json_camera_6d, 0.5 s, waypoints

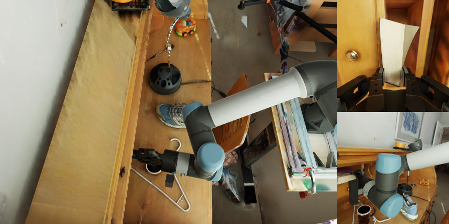R -124 143 804, -98 -17 6, 2 -44 -90, 28. Camera 1049, 1 -44 -90
{"arm": {"position": [-0.124, 0.143, 0.804], "rotation": [-0.184, 0.880, -0.438, 0.021, -0.442, -0.897], "gripper": 0.028}}

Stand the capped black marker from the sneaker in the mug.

{"arm": {"position": [-0.121, 0.144, 0.806], "rotation": [-0.184, 0.880, -0.438, 0.021, -0.442, -0.897], "gripper": 0.052}}
